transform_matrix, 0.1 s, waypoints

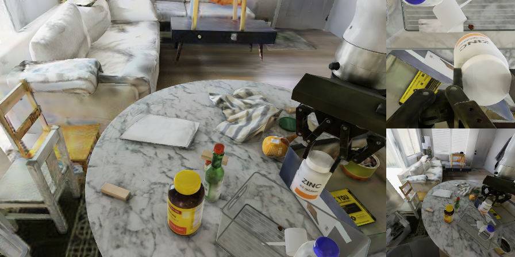R 483 40 248, -2 -1 -100, 99 17 -2, 46. Camera 381 445 569, 59 -51 -62, -62 -79 6
matrix: -0.169 0.985 -0.018 0.483 0.986 0.169 -0.011 0.040 -0.008 -0.020 -1.000 0.248; gripper: 0.046

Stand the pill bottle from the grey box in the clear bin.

matrix: -0.161 0.987 -0.001 0.473 0.987 0.161 0.002 0.088 0.002 -0.001 -1.000 0.247; gripper: 0.005
